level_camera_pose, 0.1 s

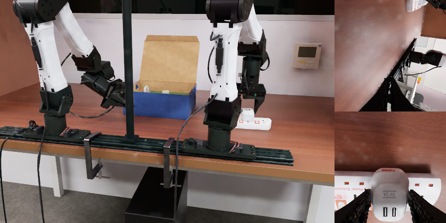R 287 310 979, 7 98 20, 99 -5 -12, 46. L -125 289 952, 83 47 -30, 43 -88 -19, 0. Camera 367, 0 31 95, 100 -1 0
R572578495507598520599495488046 L469572488583547470543412481000

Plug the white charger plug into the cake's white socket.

R559577493503598522600498495000 L469573487582547468544412484000
